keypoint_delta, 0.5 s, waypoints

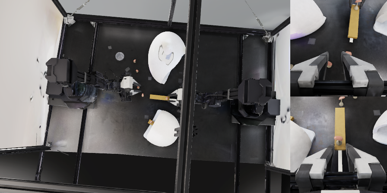R 115 1450 205, -80 60 9, 10 -2 99, 22. L -47 1432 256, 79 62 2, 2 0 -100, 24. Camera 1488, -1 99 15, 100 1 0

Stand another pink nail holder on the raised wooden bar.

R500500500502499522498500478 L469507507501502503497502512
